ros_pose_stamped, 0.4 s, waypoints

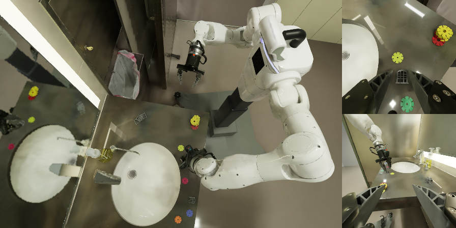R 353 -16 142, 35 90 -26, 93 -37 0, 58. L 381 326 30, 18 -38 -91, -89 -46 2, 41. Camera 479 437 1071, -3 -31 -95, -100 10 0
right_pose: {position: {x: 0.3527, y: -0.0165, z: 0.1422}, orientation: {x: -0.656, y: -0.446, z: -0.502, w: 0.344}}
right_gripper: {position: 0.0580}
left_pose: {position: {x: 0.3809, y: 0.3257, z: 0.0298}, orientation: {x: 0.836, y: -0.504, z: 0.181, w: 0.120}}
left_gripper: {position: 0.0414}

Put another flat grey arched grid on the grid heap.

right_pose: {position: {x: 0.3528, y: -0.0164, z: 0.1422}, orientation: {x: -0.656, y: -0.446, z: -0.502, w: 0.343}}
right_gripper: {position: 0.0581}
left_pose: {position: {x: 0.3747, y: 0.3334, z: 0.0227}, orientation: {x: 0.831, y: -0.511, z: 0.183, w: 0.121}}
left_gripper: {position: 0.0419}
